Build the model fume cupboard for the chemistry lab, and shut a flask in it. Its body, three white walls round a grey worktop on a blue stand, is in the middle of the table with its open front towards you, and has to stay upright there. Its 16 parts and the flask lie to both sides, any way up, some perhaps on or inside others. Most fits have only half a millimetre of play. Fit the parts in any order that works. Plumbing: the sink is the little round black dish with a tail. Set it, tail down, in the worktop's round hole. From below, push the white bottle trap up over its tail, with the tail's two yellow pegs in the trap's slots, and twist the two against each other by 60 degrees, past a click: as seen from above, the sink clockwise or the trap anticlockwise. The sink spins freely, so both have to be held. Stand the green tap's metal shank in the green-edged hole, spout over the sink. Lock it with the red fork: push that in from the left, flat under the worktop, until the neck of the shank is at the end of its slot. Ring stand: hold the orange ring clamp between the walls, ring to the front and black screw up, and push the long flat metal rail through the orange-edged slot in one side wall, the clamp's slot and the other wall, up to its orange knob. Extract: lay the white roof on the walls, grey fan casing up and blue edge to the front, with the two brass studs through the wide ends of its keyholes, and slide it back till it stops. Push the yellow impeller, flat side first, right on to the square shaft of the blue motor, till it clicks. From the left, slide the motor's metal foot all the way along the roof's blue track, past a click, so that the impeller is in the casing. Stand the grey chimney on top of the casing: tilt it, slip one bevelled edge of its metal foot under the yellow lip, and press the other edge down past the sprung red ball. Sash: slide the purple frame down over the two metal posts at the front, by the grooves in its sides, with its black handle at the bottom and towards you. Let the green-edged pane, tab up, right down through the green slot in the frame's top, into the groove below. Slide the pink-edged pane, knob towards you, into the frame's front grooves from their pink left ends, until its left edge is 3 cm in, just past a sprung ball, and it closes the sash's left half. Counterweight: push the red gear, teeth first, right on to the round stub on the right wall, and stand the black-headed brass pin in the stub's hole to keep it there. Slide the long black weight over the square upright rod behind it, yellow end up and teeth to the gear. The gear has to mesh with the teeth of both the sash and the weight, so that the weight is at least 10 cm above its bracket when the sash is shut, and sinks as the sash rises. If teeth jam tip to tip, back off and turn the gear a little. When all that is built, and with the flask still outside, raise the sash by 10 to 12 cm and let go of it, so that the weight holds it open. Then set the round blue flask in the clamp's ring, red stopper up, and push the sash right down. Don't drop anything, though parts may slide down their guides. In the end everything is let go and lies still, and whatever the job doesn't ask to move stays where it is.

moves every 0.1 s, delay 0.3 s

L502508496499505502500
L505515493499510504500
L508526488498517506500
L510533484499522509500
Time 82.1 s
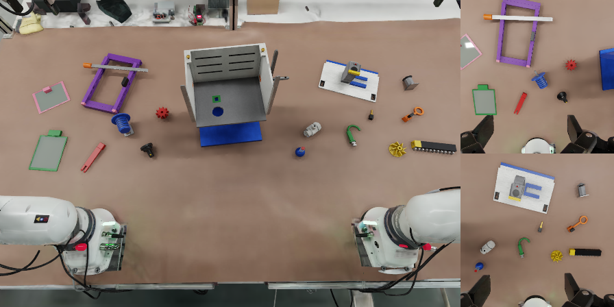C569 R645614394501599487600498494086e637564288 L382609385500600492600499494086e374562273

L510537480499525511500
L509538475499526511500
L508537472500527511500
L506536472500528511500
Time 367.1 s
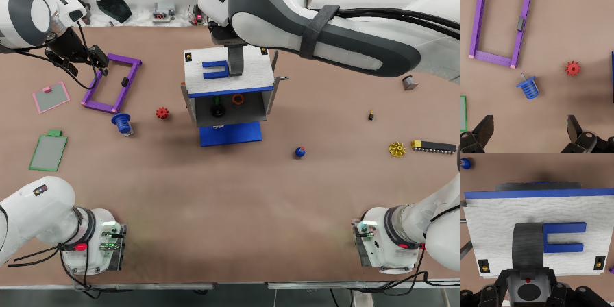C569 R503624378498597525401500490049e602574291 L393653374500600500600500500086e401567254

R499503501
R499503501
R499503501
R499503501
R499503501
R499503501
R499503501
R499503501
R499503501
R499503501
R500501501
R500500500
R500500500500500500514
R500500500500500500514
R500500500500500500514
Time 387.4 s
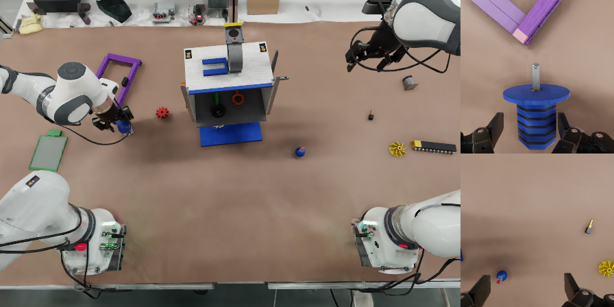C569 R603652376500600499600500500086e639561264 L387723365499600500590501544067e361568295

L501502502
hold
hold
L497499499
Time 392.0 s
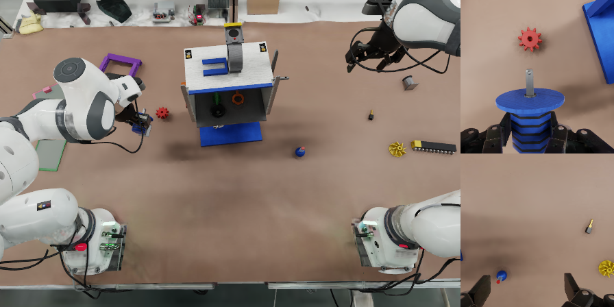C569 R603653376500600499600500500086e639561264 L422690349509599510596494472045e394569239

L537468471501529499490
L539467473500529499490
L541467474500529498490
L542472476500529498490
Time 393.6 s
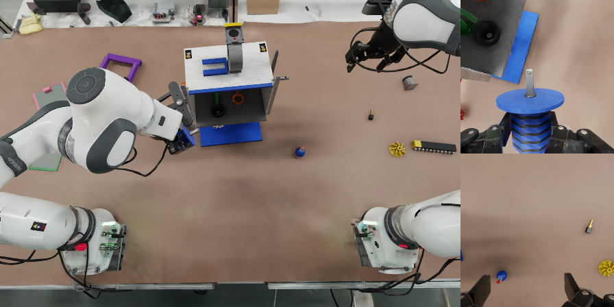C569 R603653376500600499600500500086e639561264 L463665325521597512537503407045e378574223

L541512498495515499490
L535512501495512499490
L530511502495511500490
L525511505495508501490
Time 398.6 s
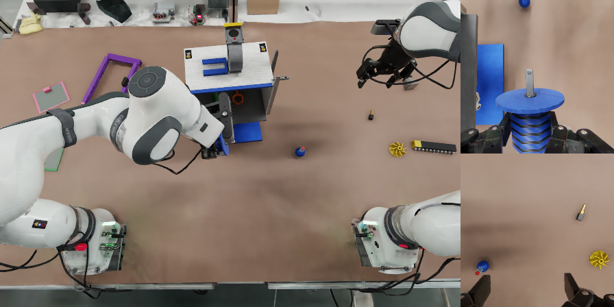C569 R618666368499599487600501501086e641561264 L488670322524597503510500400045e386565246

R536534496493498498500
R541538495492498497500
R544539495491498497500
R544540495491497497500
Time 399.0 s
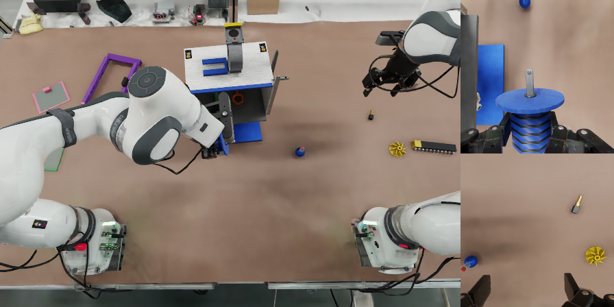C569 R625673364499598482600502502086e641561266 L488670322525597503510500400045e386565246

R532530499494497497500
R532529498494497497500
R534530497493497496500
R539533494492497497500
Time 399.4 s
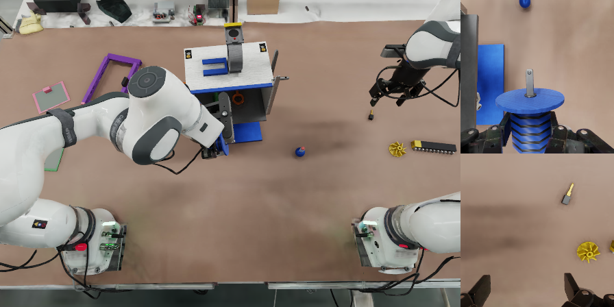C569 R635683361498597475600502502086e640561271 L488670322525597503510500400045e386565246

R533528497494498497500
R535530496493498497500
R537532495493497497500
R541535493492497497500
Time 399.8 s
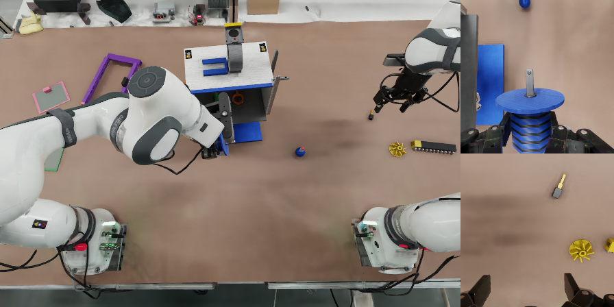C569 R643690358499595470600502503086e640562276 L488670322525597503510500400045e386565246

R534528496494497497500
R535530495493497497500
R537531495492497497500
R541534493491497497500
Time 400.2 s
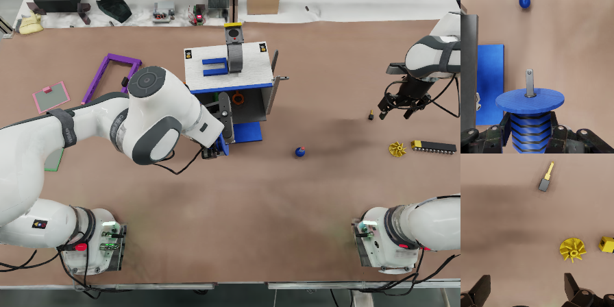C569 R650696355499594465600502504086e639563281 L488670322525597503510500400045e386565246

R535528497493497497500
R534528498493497497500
R532525500493497497500
R531523500494497497500
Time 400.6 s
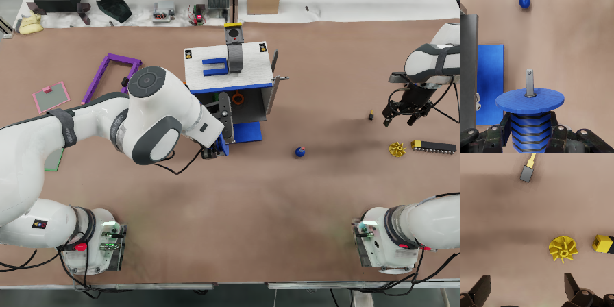C569 R658704351500591459600502504086e639565289 L488670322525597503510500400045e386565246

R530522500494497498500
R528519500495497498500
R525517501495497498500
R522515502495497498500
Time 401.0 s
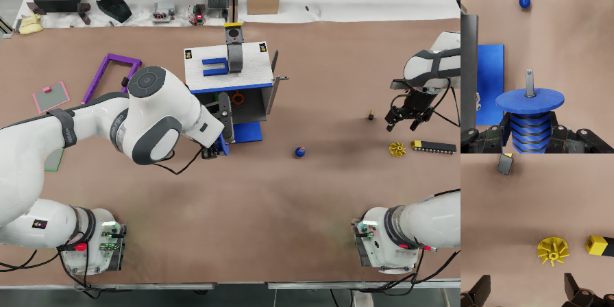C569 R664710349501589455600502505086e639567295 L488670322525597503510500400045e386565246

R520513502496497498500
R519513502496497498500
R519513502496498498500
R520513501496498498500
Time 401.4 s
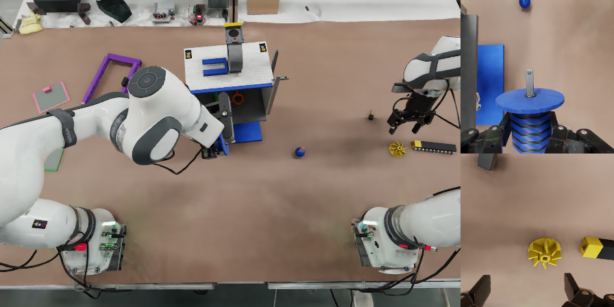C569 R667713348501588453600502505086e639569299 L488670322525597503510500400045e386565246

R518511502497498498500
R516510503497497498500
R514508504497497498500
R513507504498497498500
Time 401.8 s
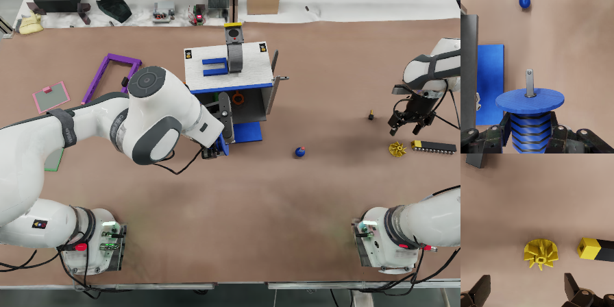C569 R669714348501588452600502505086e639569301 L488670322525597503510500400045e386565246

R512506504498497498500
R512506503498497498500
R510506503498498499500
R507505502
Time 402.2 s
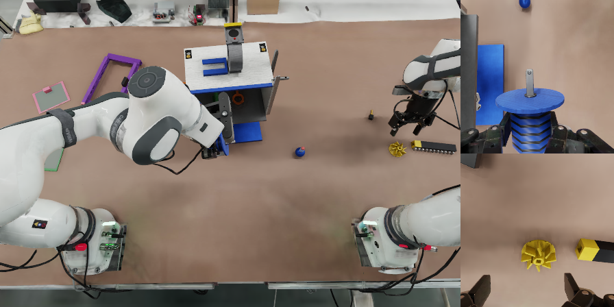C569 R670715348502587451600501506086e640570302 L488670322525597503510500400045e386565246

R503504502
R500501501
R498499500
R497497499
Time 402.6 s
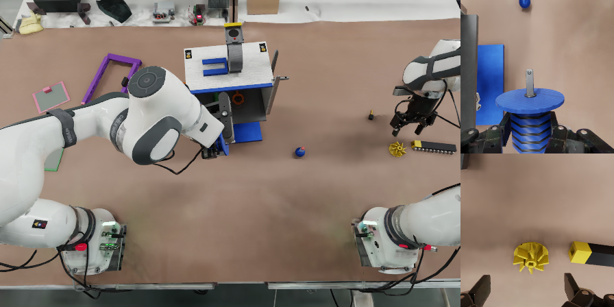C569 R673717348504587450600500508086e640571304 L488670322525597503510500400045e386565246

R498497499
R498497498
R498497498
R498497498
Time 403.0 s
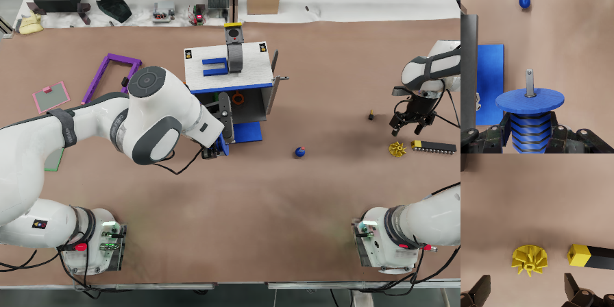C569 R673717349504586450600500508086e640572305 L488670322525597503510500400045e386565247

R498497498
R498497498
R498497498
R499507492
R499517486
R499518486
R500523485
R501525487
R501526488
R502526489
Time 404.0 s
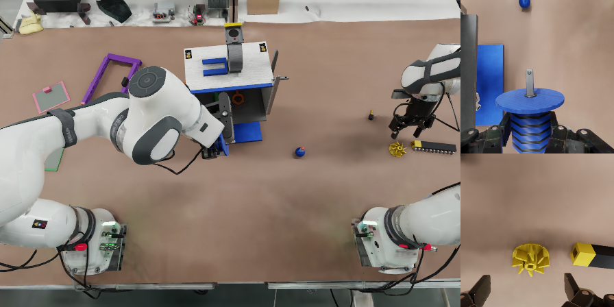C569 R673719346503586449600501508086e640572305 L488670322525597502510500400045e386565247

R503523493
R503522495
R503520496
R503520496
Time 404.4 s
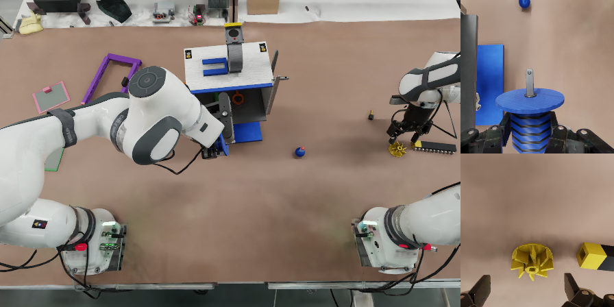C569 R672723342503587450600501508086e640572306 L488670322525597502510500400045e386565247

R503520495
R503520495
R503520495
R503517497
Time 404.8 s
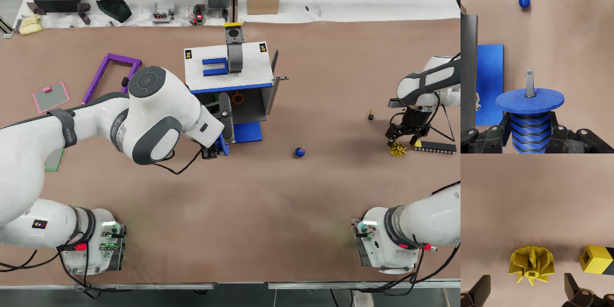C569 R673726341503587450600501508086e640573307 L488670322525597502510500400045e386565247

R503515498
R502513499
R502512500
R502511500
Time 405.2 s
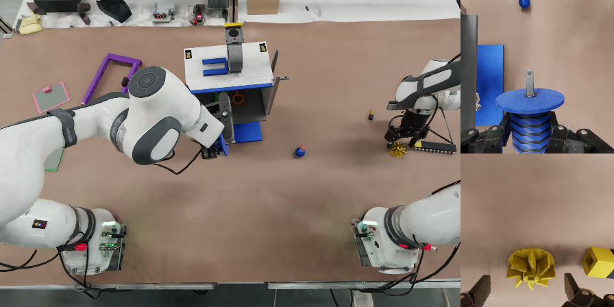C569 R673728340503586450600500508086e640574308 L488670322525597502510500400045e386565247

R502511500
R502511499
R501508499
R500505500
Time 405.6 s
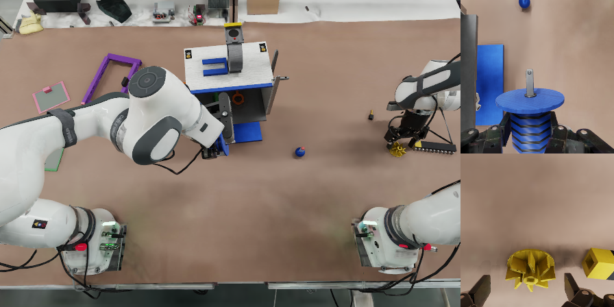C569 R673729340504587450600500508086e640574309 L488670322525597502510500400045e386565247

R499501502
R498498503
R499497504
R499497503
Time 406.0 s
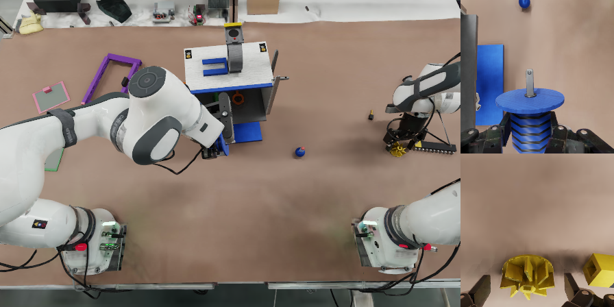C569 R674732339504586450600500508086e640576311 L488670322525597502510500400045e386565247

R500497502
R500498500
R499498499
R499498499
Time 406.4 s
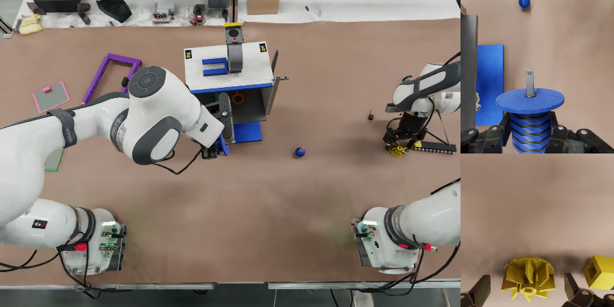C569 R673732340504587450600500508086e640576311 L488670322525597502510500400045e386565247

R499498499
R499498498
R500498499499500500460
R500498499499500500460
R500498500499500499460
R500499500500500499460
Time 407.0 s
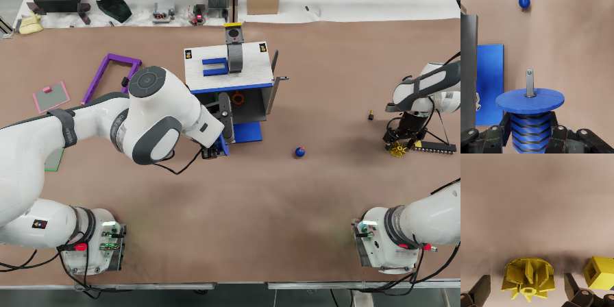C569 R673732339504587450600500508085e640576311 L488670322525597502510500400045e386565247

R500499500500500499460
R500500500500500499460
R500500500500500499460
R500500500
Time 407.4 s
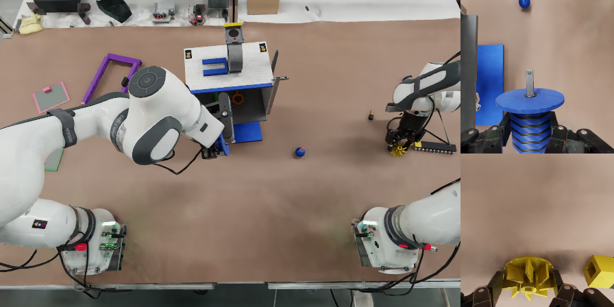C569 R673731339503586450600500508061e640576311 L488670322525597502510500400045e386565247

R500500499
hold
hold
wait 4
R499488499
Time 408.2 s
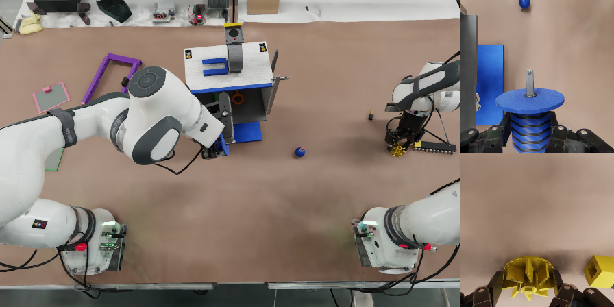C569 R673731340504586450600500508061e640576311 L488670322525597502510500400045e386565247

R497477499500499501490
R484471498503495503490
R471467497506492506490
R467471495507491507490
R460474492507489508490
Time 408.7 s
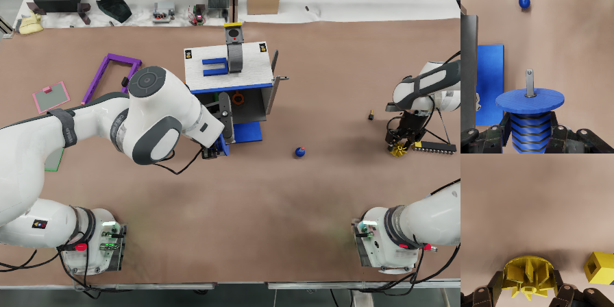C569 R672729340504586449600500508061e639574308 L488670322525597502510500400045e386565247

R456476491508487509490
R454478492509486510490
R465483494508489508490
R464483496509489509490
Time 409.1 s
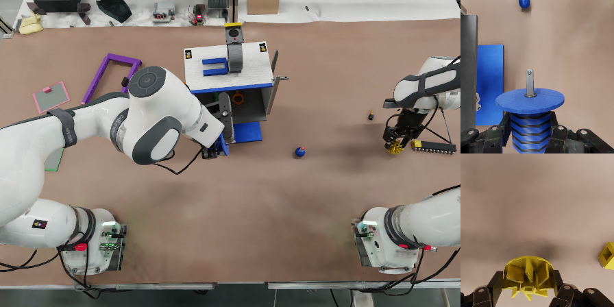C569 R662722339502589454599505515061e639569298 L488670322525597502510500400045e386565247

R461483497509489510490
R455482497510488511490
R462485498509491509490
R460484498509491510490
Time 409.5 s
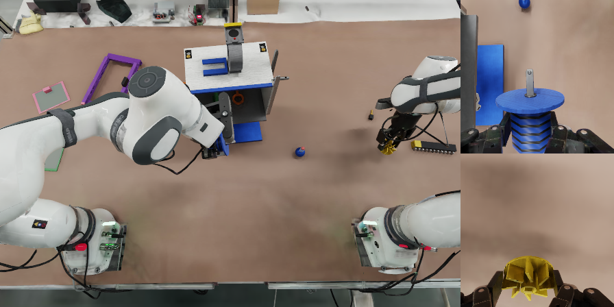C569 R653718337501591459596510525061e639565289 L488670322525597502510500400045e386565247

R457483498510490511490
R452481498510489512490
R462484499509491509490
R461483499509491509490
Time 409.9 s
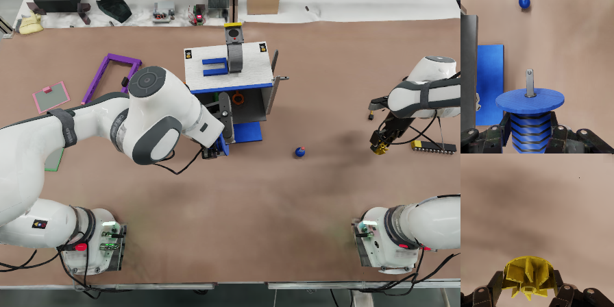C569 R641714336498594465592516536061e639562279 L488670322525597502510500400045e386565247

R459482499510490510490
R453481498511489512490
R462484499509491510490
R461482498509491510490
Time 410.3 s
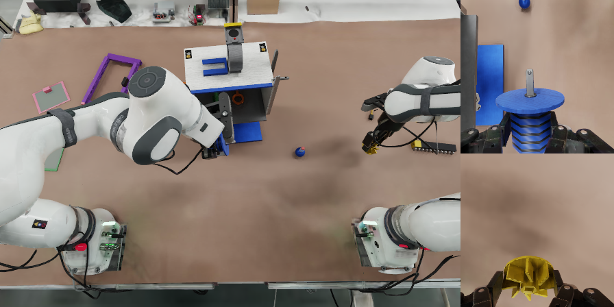C569 R631710335495595470588519544061e640561271 L488670322525597502510500400045e386565247

R460481499510490510490
R454480499511489511490
R463483500509491509490
R462482499509490509490
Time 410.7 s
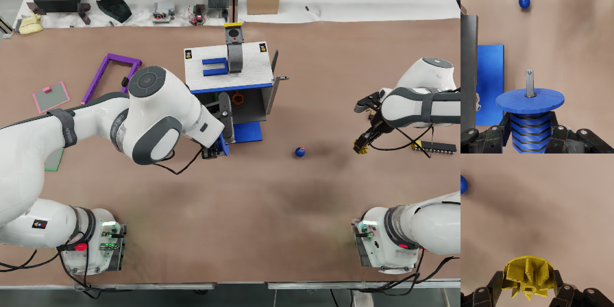C569 R620706334490596475582523553061e642561263 L488670322525597502510500400045e386565247

R460481499510490510490
R454480499511489511490
R463483499509491509490
R462482499509491509490
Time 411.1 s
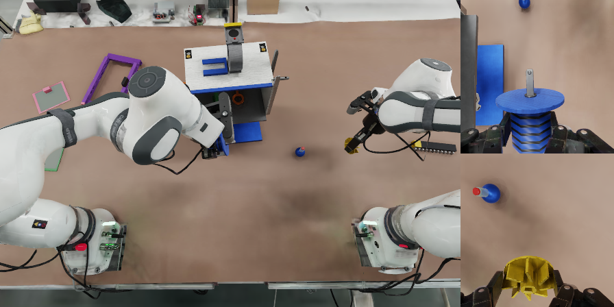C569 R609702333485597480574525562061e644562257 L488670322525597502510500400045e386565247

R461481499510490510490
R455479499511489511490
R464483500509491509490
R463482499509491509490
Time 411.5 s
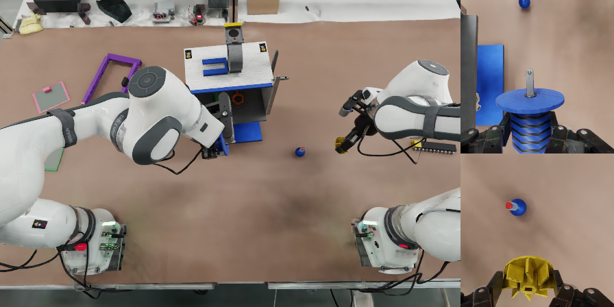C569 R597698332478596485565526571061e648563253 L488670322525597502510500400045e386565247

R461481499509490510490
R455479499510489511490
R464482500509491509490
R463481500509491509490
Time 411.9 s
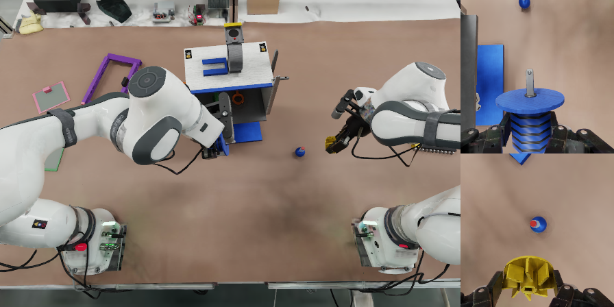C569 R586694331472595489556526579061e651563251 L488670322525597502510500400045e386565247

R461479500510490510490
R455477500510489511490
R464480501508492509490e500501496
R462479501508491509490e498500499
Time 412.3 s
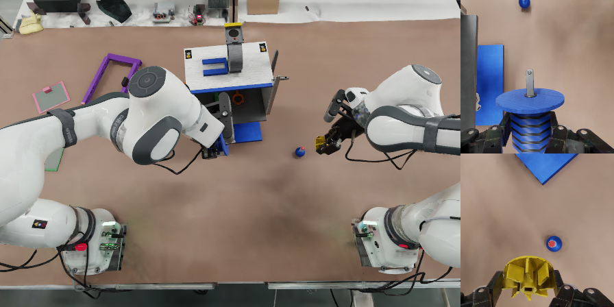C569 R576690329467594492548524584061e653564251 L488670322525597502510500400045e386565247

R459478503509490509490
R453475503510489510490
R461480504509491508490
R459481503508491508490
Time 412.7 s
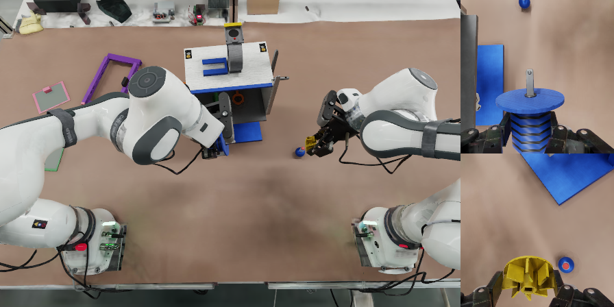C569 R565686328460591494537522590061e654564252 L488670322525597502510500400045e386565247

R457481504509491509490
R451480504509489510490
R460485506508491507490
R459487507507491507490
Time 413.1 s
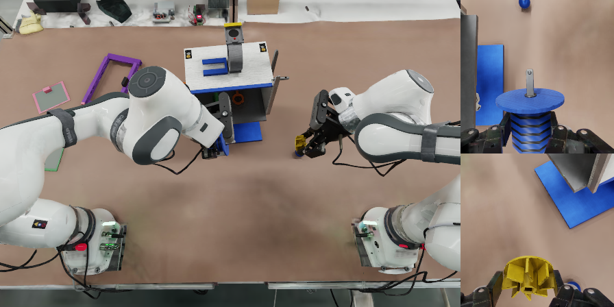C569 R555681326454589497528518594061e655564254 L488670322525597502510500400045e386565247

R457487509508491507490
R451486509509490508490
R459490510507492506490
R457490509507492506490
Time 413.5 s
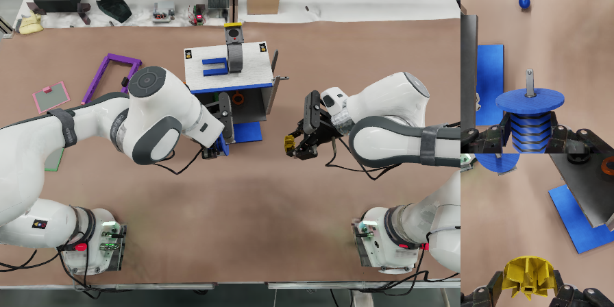C569 R543675324446584498516513598061e654563257 L488670322525597502510500400045e386565247

R455489510508491507490
R450485509509490508490
R458489510508492506490
R459490510508493506490
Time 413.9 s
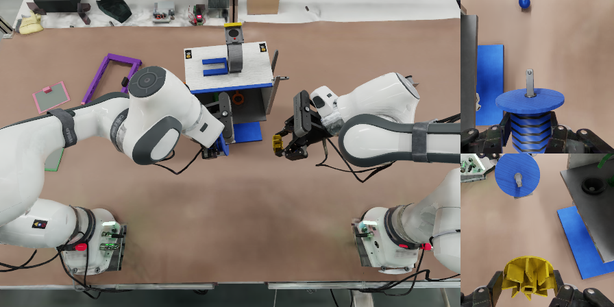C569 R534671323441581497507509599060e652562261 L488670322525597502510500400045e386565247

R462491511507493506490
R463491510507493506490
R466492511507494505490
R470494511506496504490
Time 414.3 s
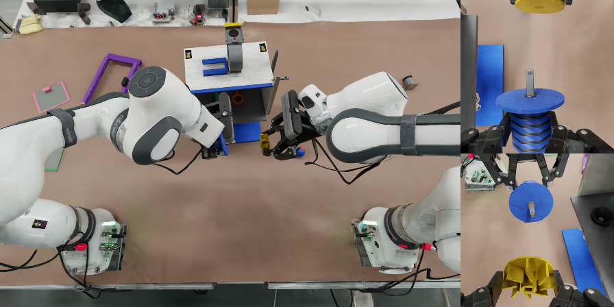C569 R522667322435576496497502600060e647562266 L488670322525597502510500400045e386565247

R473496511506497503490
R477497511505498503490
R479497511505498503490
R480497511505498503490
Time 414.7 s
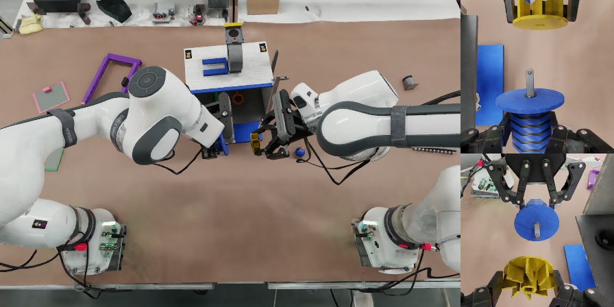C569 R516664321432573495491498600060e644561268 L488670322525597502510500400045e386565247

R481497511505498502490
R481497511505498502490
R483498511504499502490
R486500511503500502490
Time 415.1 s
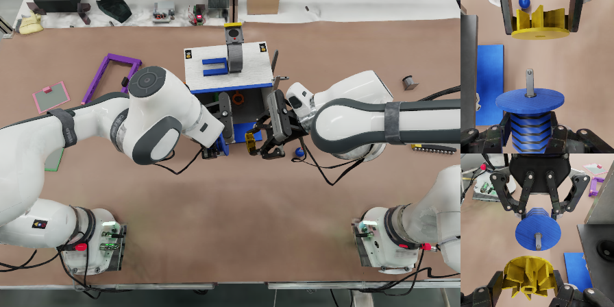C569 R512663321431572494488496599060e642561269 L488670322525597502510500400045e386565247

R488501511503500501490
R490501511503501501490
R490501510503501501490
R490501510503501501490
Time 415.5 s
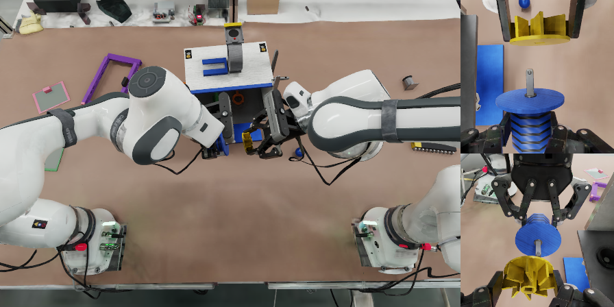C569 R511663321430571494487495599060e640561269 L488670322525597502510500400045e386565247

R491501509
R493502507
R496502504
R498501501
